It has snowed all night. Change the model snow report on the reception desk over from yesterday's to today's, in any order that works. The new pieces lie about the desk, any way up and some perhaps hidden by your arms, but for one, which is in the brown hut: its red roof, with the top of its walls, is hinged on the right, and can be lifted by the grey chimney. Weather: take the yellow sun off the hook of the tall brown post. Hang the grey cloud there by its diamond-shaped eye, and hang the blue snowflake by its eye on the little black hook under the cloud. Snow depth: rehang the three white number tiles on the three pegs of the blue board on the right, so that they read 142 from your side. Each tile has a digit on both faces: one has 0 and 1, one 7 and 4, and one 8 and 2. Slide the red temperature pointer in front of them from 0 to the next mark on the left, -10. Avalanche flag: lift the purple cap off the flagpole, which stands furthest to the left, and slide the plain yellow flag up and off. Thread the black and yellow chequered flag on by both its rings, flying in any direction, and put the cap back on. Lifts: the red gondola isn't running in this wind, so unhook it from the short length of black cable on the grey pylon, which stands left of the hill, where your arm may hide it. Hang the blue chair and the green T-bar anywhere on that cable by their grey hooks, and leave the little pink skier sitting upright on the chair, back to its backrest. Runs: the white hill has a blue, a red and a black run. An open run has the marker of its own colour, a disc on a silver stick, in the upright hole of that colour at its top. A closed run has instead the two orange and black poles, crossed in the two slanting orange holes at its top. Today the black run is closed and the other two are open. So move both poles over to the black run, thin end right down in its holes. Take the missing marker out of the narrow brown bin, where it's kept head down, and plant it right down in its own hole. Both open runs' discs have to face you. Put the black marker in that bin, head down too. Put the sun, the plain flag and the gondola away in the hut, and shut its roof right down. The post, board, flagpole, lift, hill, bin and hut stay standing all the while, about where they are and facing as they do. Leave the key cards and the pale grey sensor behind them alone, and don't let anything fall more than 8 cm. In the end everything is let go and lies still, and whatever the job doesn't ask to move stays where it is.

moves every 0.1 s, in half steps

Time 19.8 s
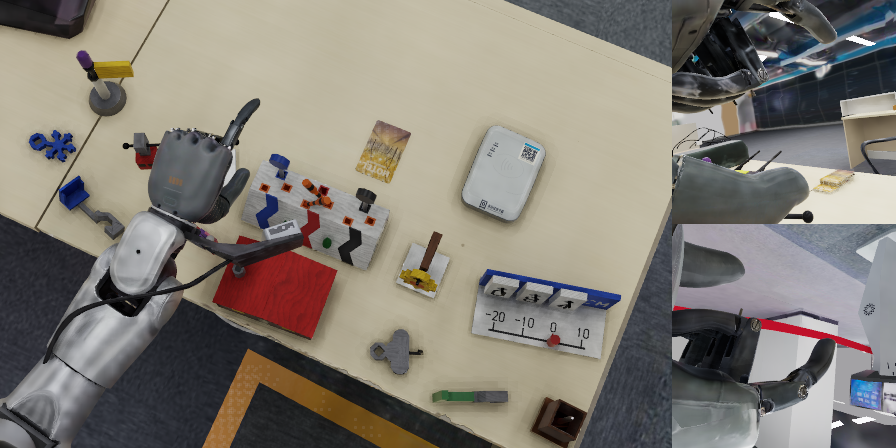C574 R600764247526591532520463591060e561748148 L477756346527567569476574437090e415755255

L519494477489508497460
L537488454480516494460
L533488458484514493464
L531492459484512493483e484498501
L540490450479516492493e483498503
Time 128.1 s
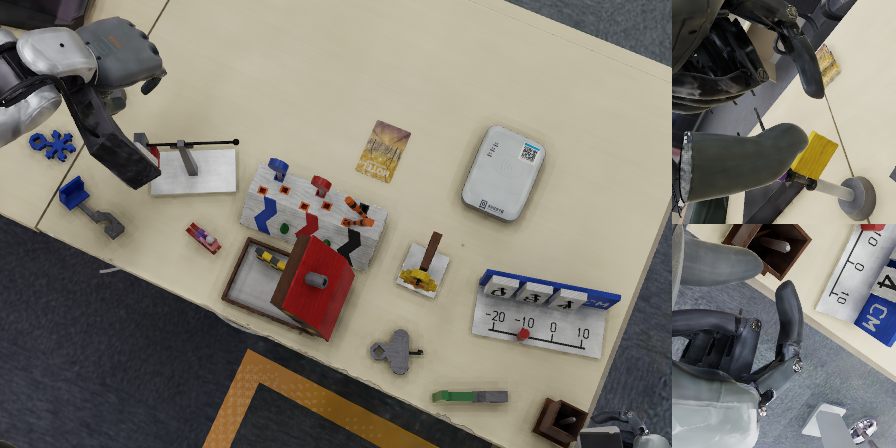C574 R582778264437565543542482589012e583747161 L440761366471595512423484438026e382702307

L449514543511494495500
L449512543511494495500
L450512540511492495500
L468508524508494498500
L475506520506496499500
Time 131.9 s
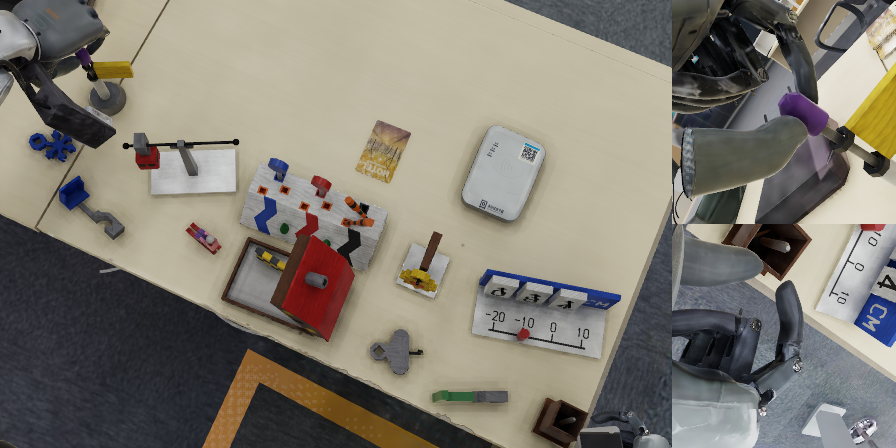C574 R582778264437565543542482589012e583747161 L421769384476594524427500431015e385707307

L499472503
L499472503
L501482502
L501492502
hold
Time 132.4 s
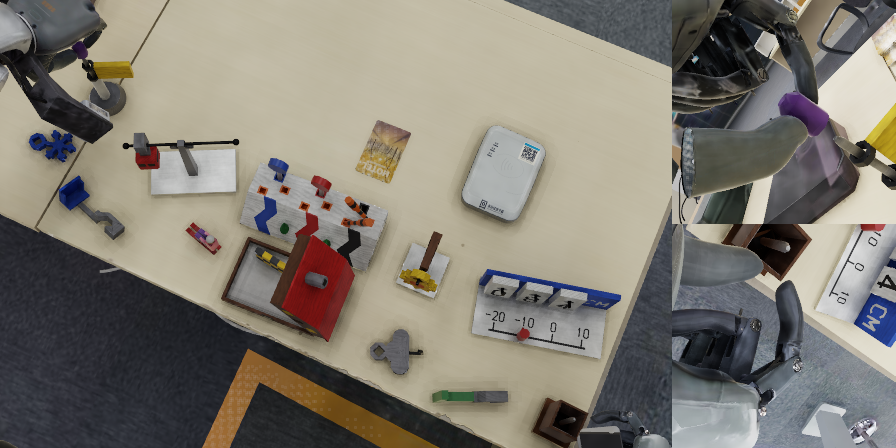C574 R582778264437565543542482589012e583747161 L422765384476594525428500431015e382705306

hold
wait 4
L479504478502490499490
L461510456503478498490
L454516448502480499490
L461528451501482497490
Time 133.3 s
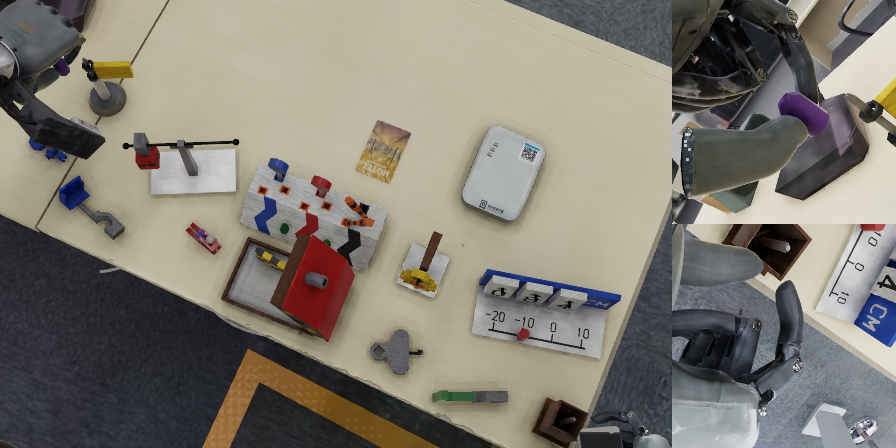C574 R582778264437565543542482589012e583747161 L415766378475594524438504422015e375703300

L460540454501480497490
L459548452498482501490
L458548451497482502490
L456548452497480499490
L456546452497480499490
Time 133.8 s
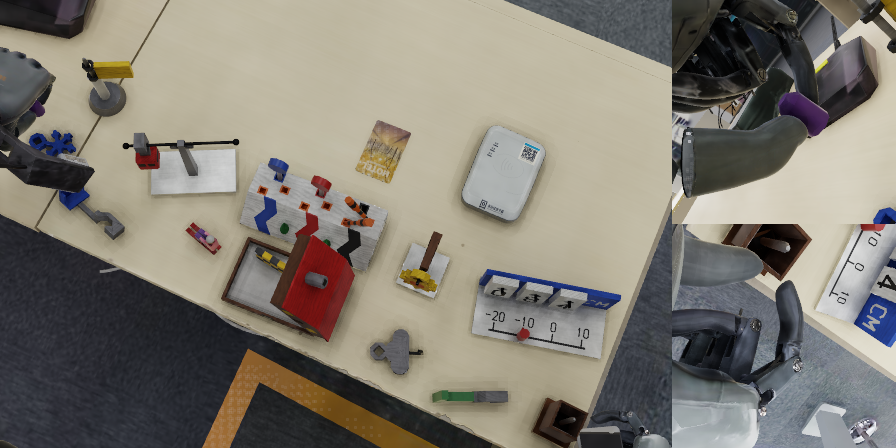C574 R582778264437565543542482589012e583747161 L405776367473594520454505412015e369702295

L457550454497482502490
L459552457495484503490
L465550458495486503490
L479534473497490502490
L482530478498492501490
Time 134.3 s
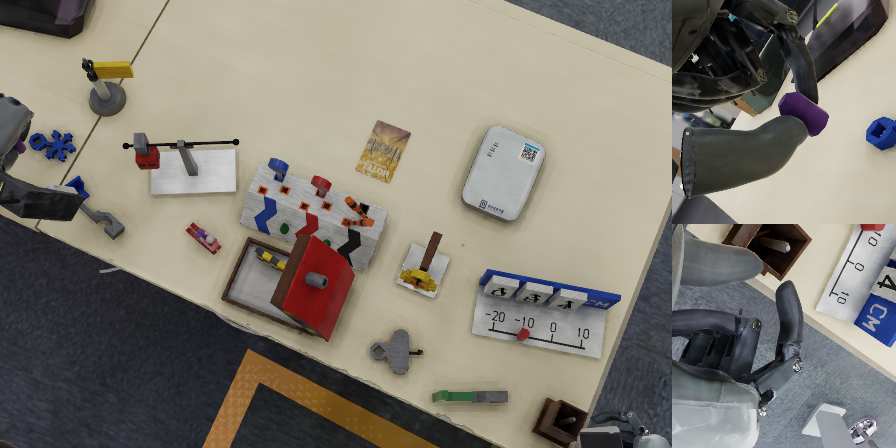C574 R582778264437565543542482589013e583747161 L397786359469594514465503406015e367703292

L481528481498492501490
L482530478497494502490
L488522484498494501490
L489520486
L490518487498496501490
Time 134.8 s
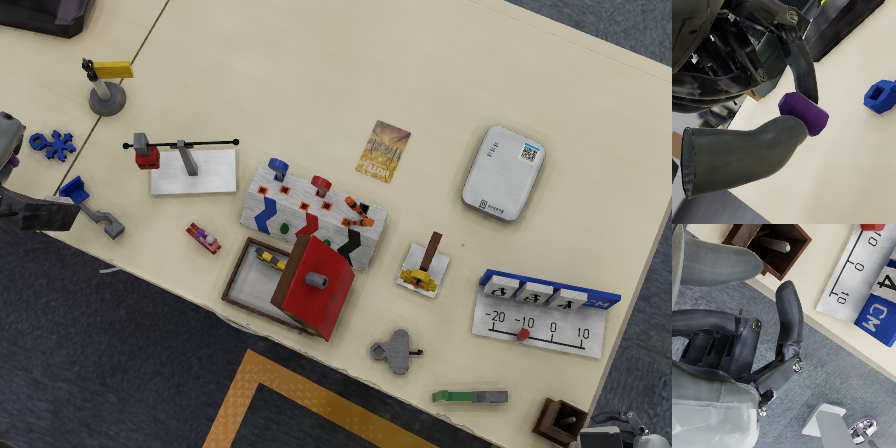C574 R582778264437565543542482589013e583747161 L393791355468594512470502405015e367705291

L491516489
L494514490498496501490
L492514491
L494514490e498512489
L495510491500498500490e496510490
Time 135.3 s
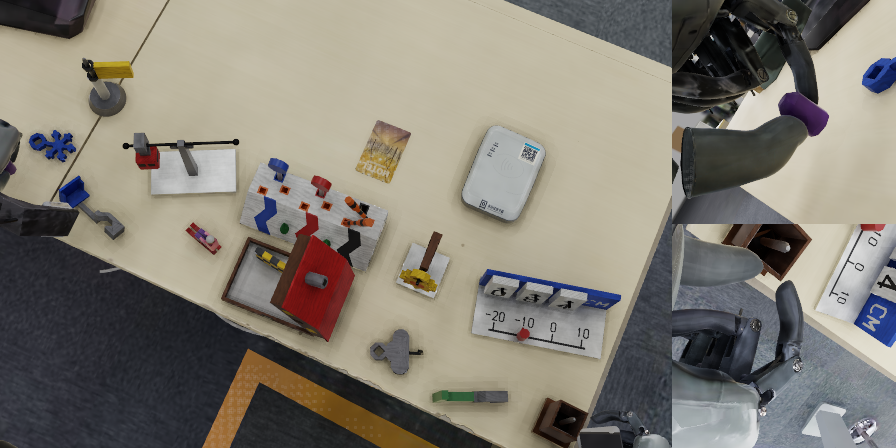C574 R582778264437565543542482589013e583747161 L391793354467594511473501404015e367707290

L496508493
L498504497
L501504497
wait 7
L497512499
L497522499
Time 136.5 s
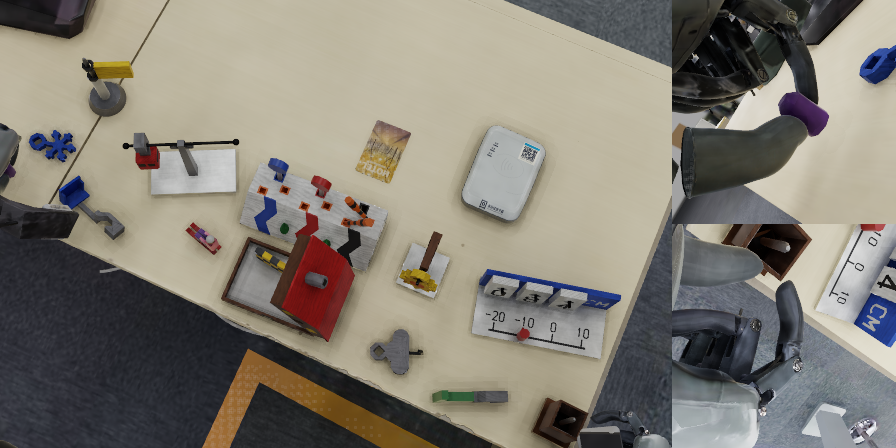C574 R582778264437565543542482589013e583747161 L391795353467594510474502404015e368709290

L501524497497500502490
L502514499
L501510502
L501512502
L502514499
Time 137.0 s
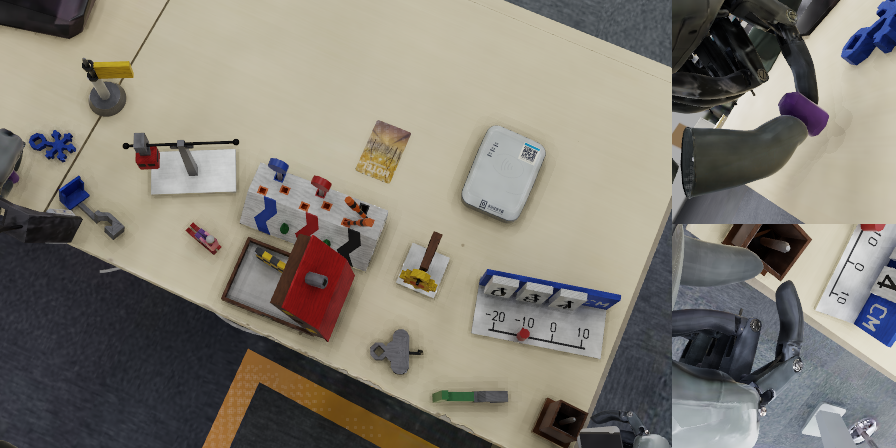C574 R582778264437565543542482589013e583747161 L391799353467594509474500403014e369712290

L502512499
L500512500
L500512500
L500506500
hold
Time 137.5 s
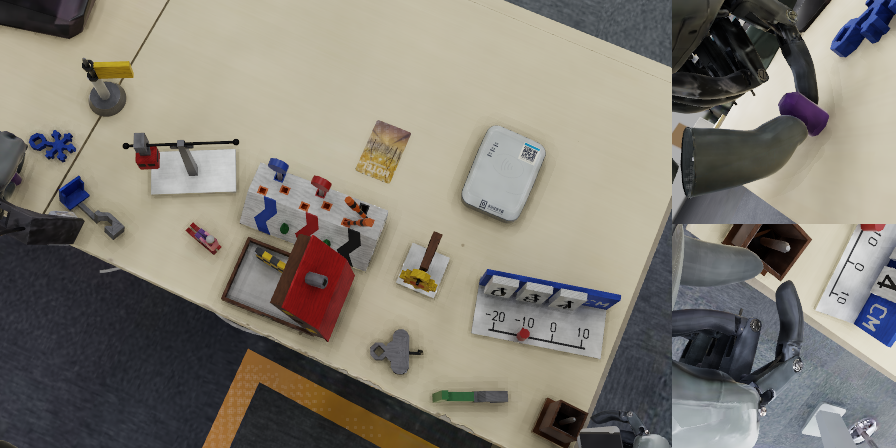C574 R582778264437565543542482589013e583747161 L391802353467594509474500403014e371714290

hold
hold
L503500501500502500514
L502500499500502500506
hold
hold
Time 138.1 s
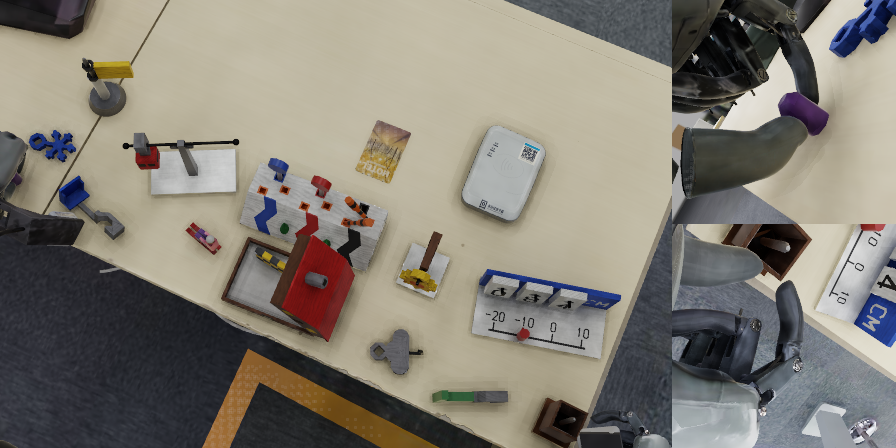C574 R582778264437565543542482589013e583747161 L391802353467594509473500404015e370714290

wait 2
L500498500500500500508
L501498497500500500508
L505484497500500500505
L510468496
L511462498
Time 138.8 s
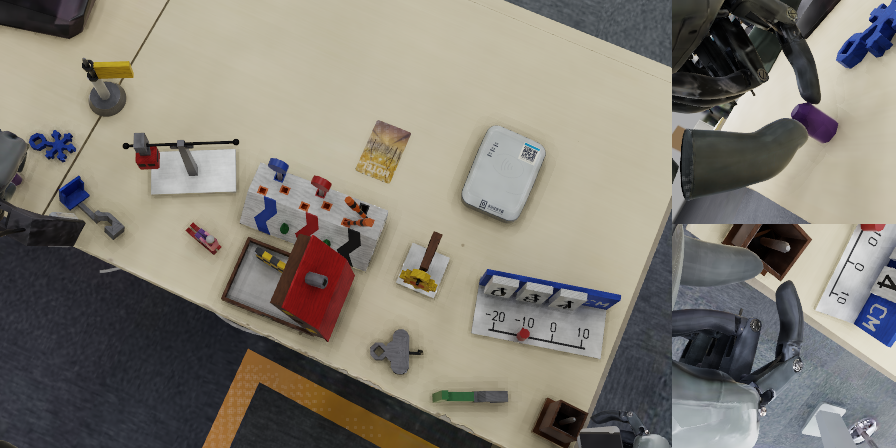C574 R582778264437565543542482589013e583747161 L392798352466594509473500404019e369711290

L512462500
L507474500
L504488502
L501498502
hold
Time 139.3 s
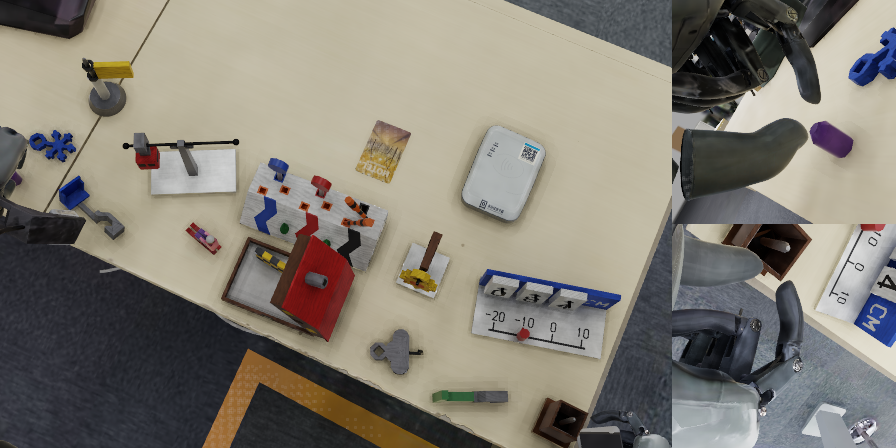C574 R582778264437565543542482589013e583747161 L393794352467594509473500404019e367707290

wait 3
L520474471
L539450441500502500500
L551456442499510498500
L556470458499514498500
L557476467497514499500
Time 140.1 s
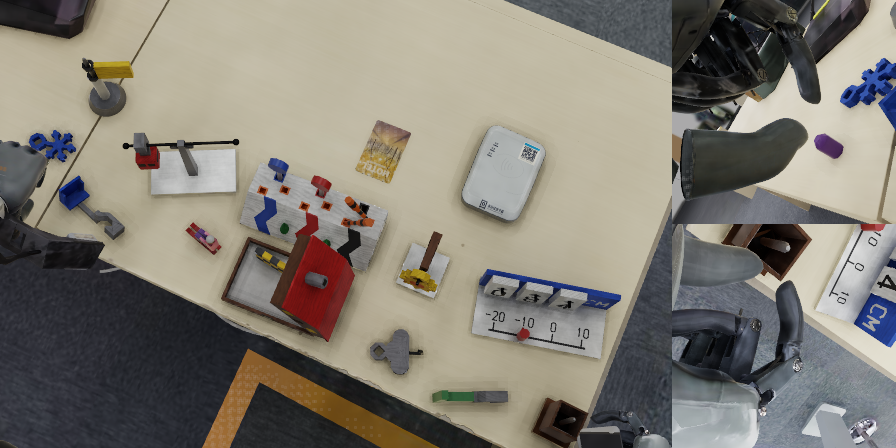C574 R582778264437565543542482589013e583747161 L405785341468594511467500405019e364701289

L560478475499514498500
L567480482499516498500
L569480483498516497500
L569484483498514497500
L568488481499514498500e504548479
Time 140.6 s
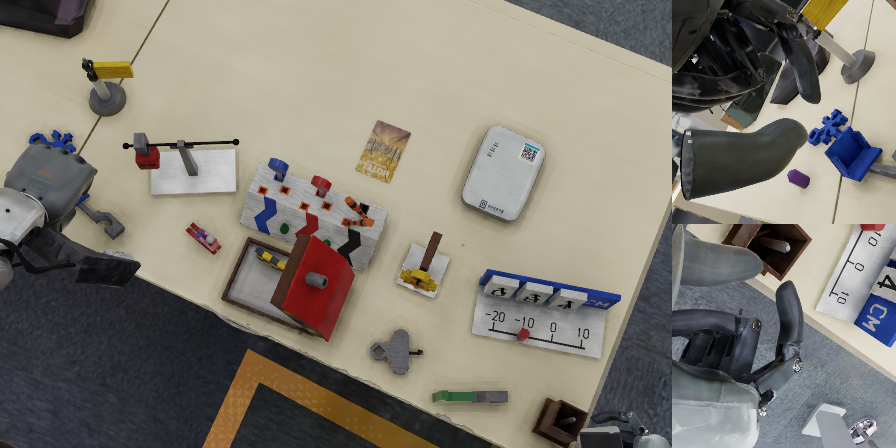C574 R582778264437565543542482589013e583747161 L422780337471595514454499411019e365705288

L567490480499514498500
L567494480498516497500
L572494484500516496500
L573494485500516496500
L572500484498516497500
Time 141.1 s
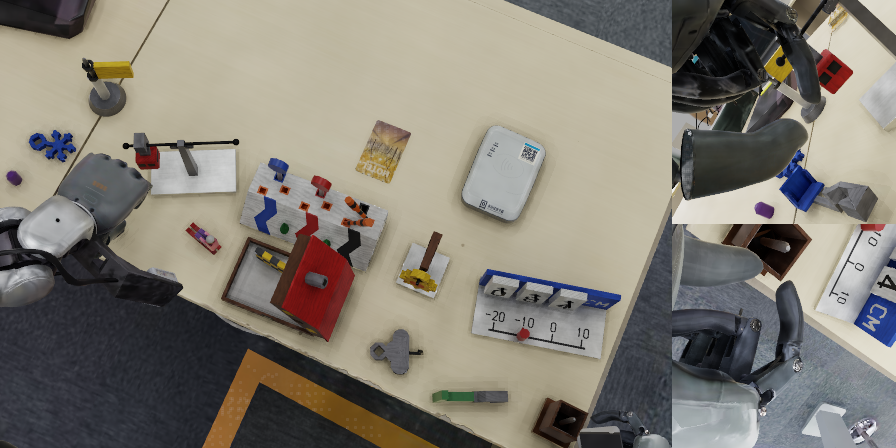C574 R582778264437565543542482589013e583747161 L439779332475595517443499418019e370716286

L573504485499518498500
L573506485499518498500e538558493
L570510485498516497500e541562486
L568516484498514497500
L566520485499514498500
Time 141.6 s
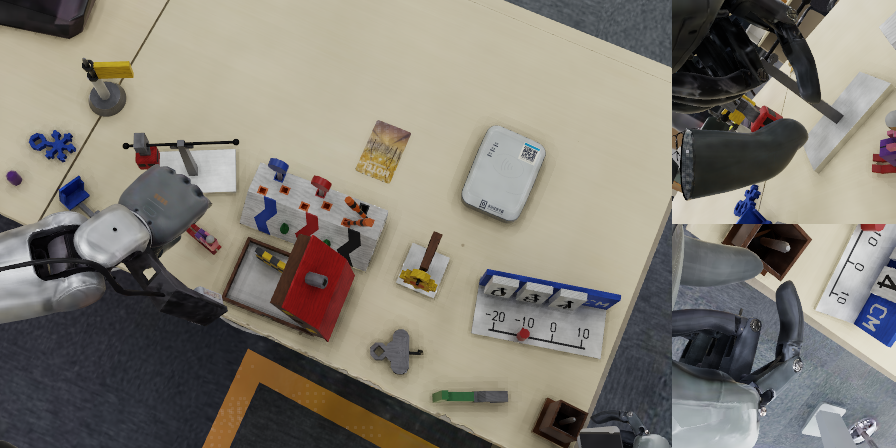C574 R582778264437565543542482589013e583747161 L457782328479596519431499428019e379729286

L569518486498516497500
L568520484498516497500e551546492
L561518488499514498500e550546486
L539514490499508498500
L531510493500506500500
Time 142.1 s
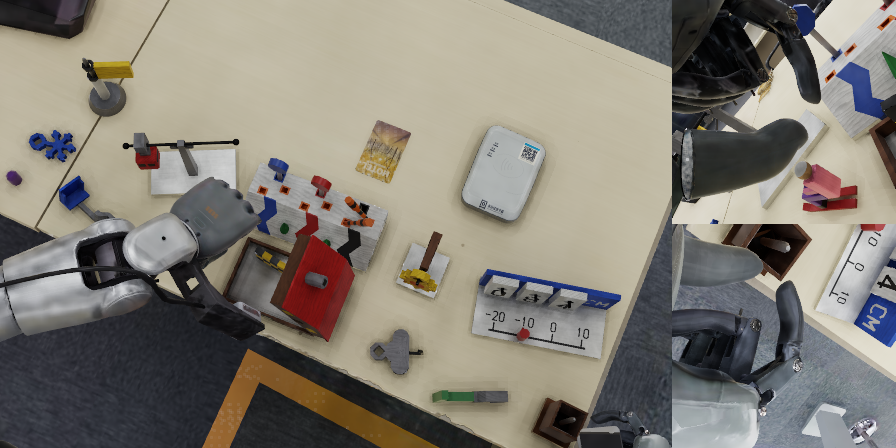C574 R582778264437565543542482589013e583747161 L471786325483596521423500436019e390738285

L532510492500508500500
L532510492499508498500
L524510497499506498500e523518491
L521508496e520518487
L515506493498502501500
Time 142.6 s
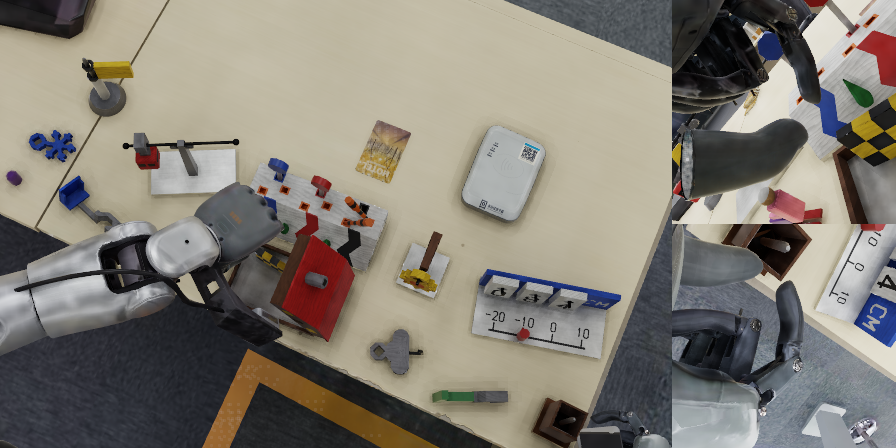C574 R582778264437565543542482589013e583747161 L478788324485597521420500440019e396741285

L511506495
L512506497500504500500
L514506496
L512504497500504500500
L511502498
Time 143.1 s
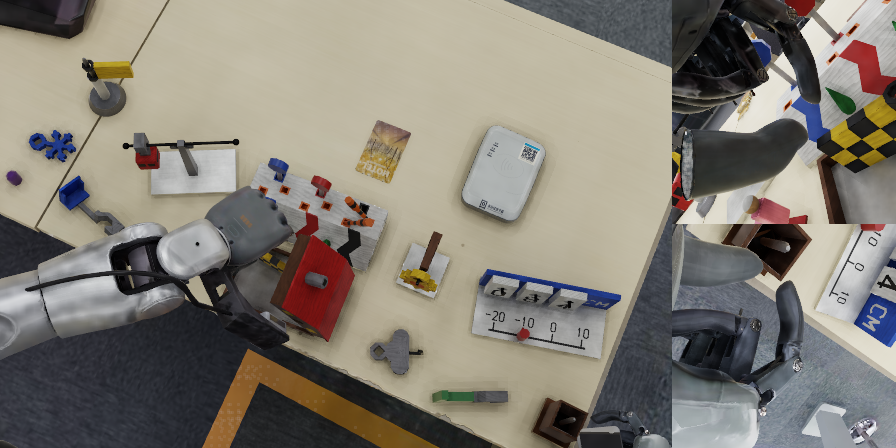C574 R582778264437565543542482589013e583747161 L481789323485597521418500442019e398742285

L504502500e506508491
Le504508488
hold
hold
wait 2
L502506496500492500500
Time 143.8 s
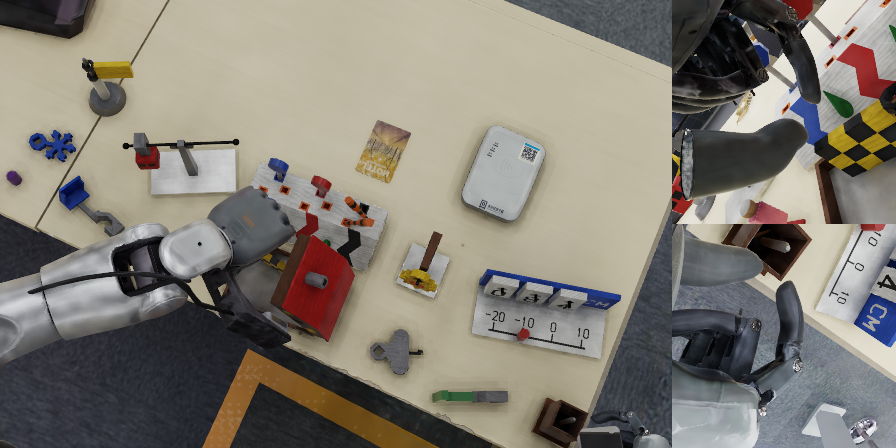C574 R582778264437565543542482589013e583747161 L481789323485597521419500442019e399743283

L506512491500484500500
L509516488499484498500
L507516489499484498500
L504518495500488500500e520522464
L504522495e519520467
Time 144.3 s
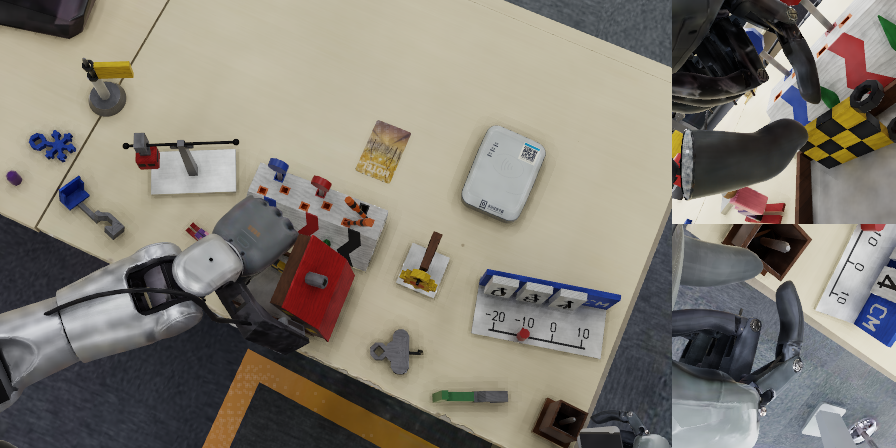C574 R582778264437565543542482589013e583747161 L483793322483597520426501433019e403747277

L501526494
L499524498
L501516502500498500490
L503508501500500500490
L504502502500500500494
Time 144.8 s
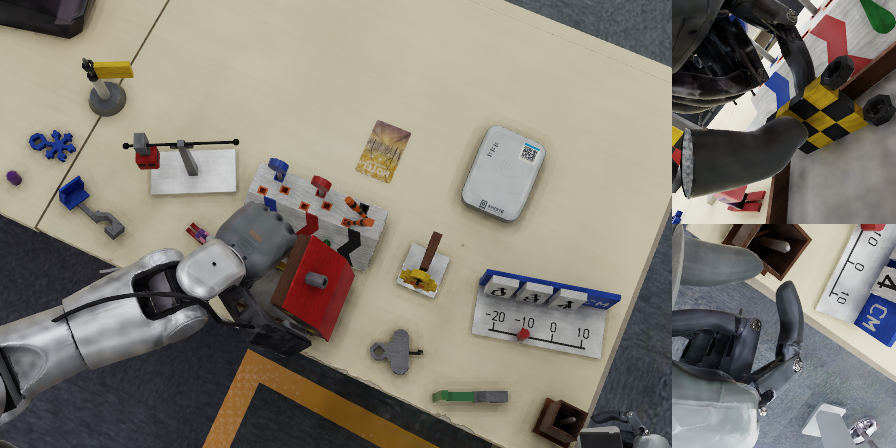C574 R582778264437565543542482589013e583747161 L483797321483597519427500432013e405749275

L501502502e509508488
L503500501500500500490e508508486
L501502497499500498492
hold
hold
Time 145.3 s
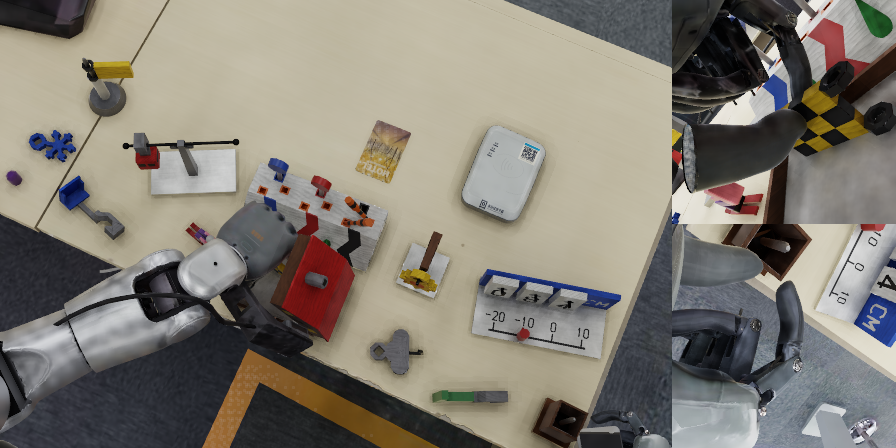C574 R582778264437565543542482589013e583747161 L484797321483597519427501432006e406750273

hold
L498488501
L498478501
L496472505
L491474505
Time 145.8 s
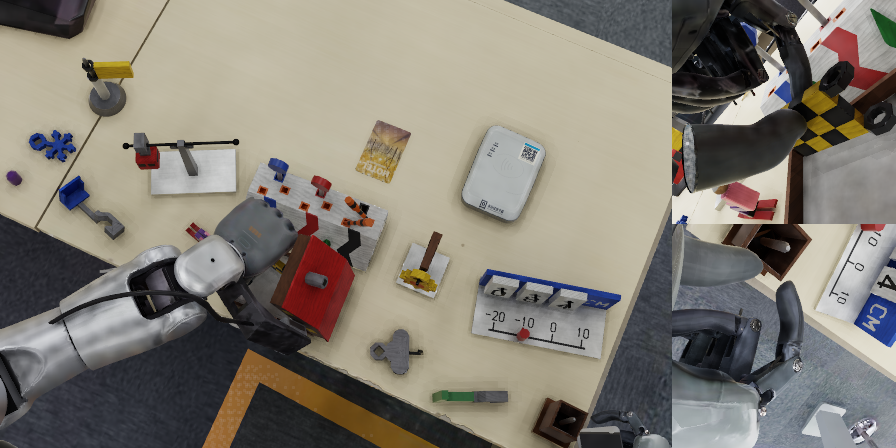C574 R582778264437565543542482589013e583747161 L483793322483597519427500432006e405749274

L485476507
L483478506e490500492
L479478508e490500492
L482478509
L490486506
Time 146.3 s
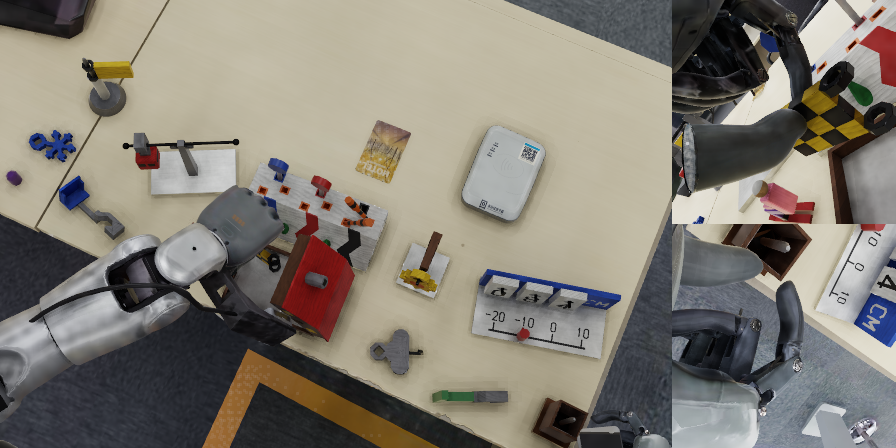C574 R582778264437565543542482589013e583747161 L478788324483597519427501432006e401748273

L498494501
hold
hold
L473486502500506500497
L448474506500512500497
L436470511501512502497
